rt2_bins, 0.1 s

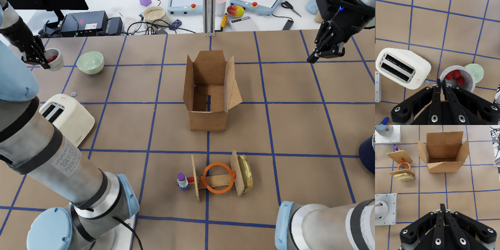R 486 -301 312, 1 26 -97, 100 -3 0, 0. L 546 600 252, 0 0 -100, 99 16 0, 8. Camera 1 -2 775, 49 10 -87, 6 -100 -8

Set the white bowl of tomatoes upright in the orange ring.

0 128 128 128 128 128 128 255 126 124 128 128 128 128 255
